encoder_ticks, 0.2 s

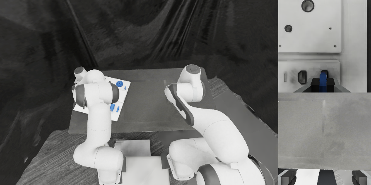R joints 1 -39 0 -158 1 120 46, 334 -243 316, 2 1 -100, -1 -100 -1, 78. L joints -14 43 30 -112 -36 145 -76, 579 422 40, 0 0 -100, 33 94 0, 8. Camera -95 38 1197, 47 -3 -88, -7 -100 -1
2056,1608,2050,254,2059,3413,2571,78,1893,2537,2391,779,1637,3693,1186,8

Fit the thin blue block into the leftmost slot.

2056,1608,2050,254,2059,3413,2571,78,1897,2538,2388,778,1635,3699,1188,0
